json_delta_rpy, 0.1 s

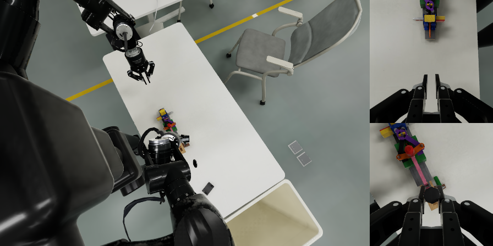R 286 -41 194, 21 21 -96, 90 -42 11, 20. L 284 284 172, -2 -31 -95, -100 1 1, 16. Camera 280 -142 846, 11 21 -97, 89 -46 0

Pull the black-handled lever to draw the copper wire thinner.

{"right": {"position": {"x": 0.0, "y": -0.7, "z": -0.1}, "grip": 0.05}, "left": {"grip": 0.19}}
